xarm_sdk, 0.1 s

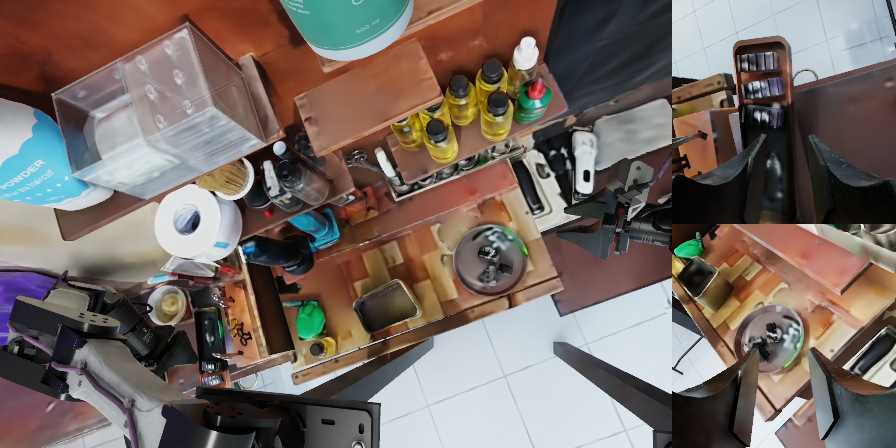R 282 -106 177, 22 95 -23, 90 -29 -33, 41. L 14 576 162, -67 -28 -69, -13 96 -25, 33. Camera 147 20 1070, 14 28 -95, 4 -96 -27
right.set_servo_cartesian([281.9, -105.7, 176.8, -125.6, -66.4, 19.9])
right.set_gripper_position(396)
left.set_servo_cartesian([14.4, 576.0, 161.8, -159.8, -42.7, 174.0])
left.set_gripper_position(325)

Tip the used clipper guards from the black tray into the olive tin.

right.set_gripper_position(394)
left.set_servo_cartesian([11.1, 568.5, 162.7, -157.4, -43.4, 171.9])
left.set_gripper_position(317)
